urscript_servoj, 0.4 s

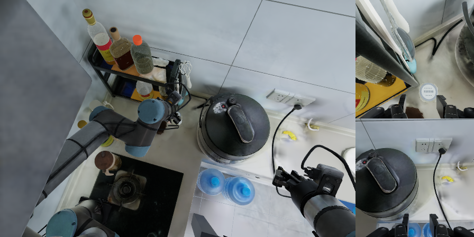R joints -73 -53 -113 -76 82 -164, 373 -370 427, 48 -1 -88, -2 -100 0, 35. L joints -103 -99 -112 -36 90 -161, 555 45 194, 37 -9 -92, -50 -86 -12, 51. Camera 268 -62 1020, 30 8 -95, 26 -97 0
servoj([-1.2718, -0.9281, -1.9701, -1.3345, 1.4236, -2.8538]) # right
rq_move(152) # right
servoj([-1.7962, -1.7295, -1.9555, -0.6318, 1.5720, -2.8099]) # left
rq_move(107) # left

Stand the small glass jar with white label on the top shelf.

rq_move(151) # right
servoj([-1.8275, -1.7801, -2.0657, -0.3828, 1.5852, -3.1431]) # left
rq_move(108) # left
